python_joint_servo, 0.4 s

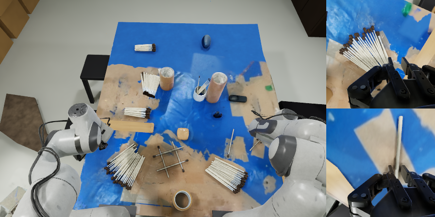R joints -12 24 -12 -133 4 157 19, 477 -522 17, 0 -4 -100, 72 69 -3, 24. L joints 9 -28 2 -158 0 129 79, 353 368 208, 0 -1 -100, 94 35 0, 25. Camera 43 51 1140, 49 3 -87, 5 -100 0
right.servo_j([-0.207, 0.412, -0.210, -2.318, 0.074, 2.738, 0.324])
right.gripper.move(0.024)
left.servo_j([0.159, -0.495, 0.034, -2.755, 0.004, 2.246, 1.375])
left.gripper.move(0.025)

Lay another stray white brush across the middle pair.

right.servo_j([-0.216, 0.415, -0.202, -2.313, 0.077, 2.735, 0.315])
left.servo_j([0.159, -0.494, 0.034, -2.755, 0.004, 2.247, 1.375])
left.gripper.move(0.024)
